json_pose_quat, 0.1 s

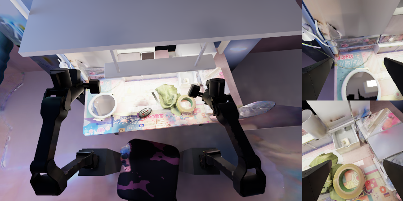R 337 -284 187, 69 -3 -72, -24 -95 -19, 86. L 354 303 270, 76 -2 -65, -4 -100 -1, 86. Camera -12 -2 902, 38 -1 -92, -1 -100 1
{"right": {"position": [0.337, -0.284, 0.187], "rotation": [0.046, -0.916, 0.150, -0.370], "gripper": 0.086}, "left": {"position": [0.354, 0.303, 0.270], "rotation": [0.004, 0.907, -0.019, 0.421], "gripper": 0.086}}

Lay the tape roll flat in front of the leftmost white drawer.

{"right": {"position": [0.319, -0.271, 0.137], "rotation": [0.068, -0.906, 0.235, -0.346]}}
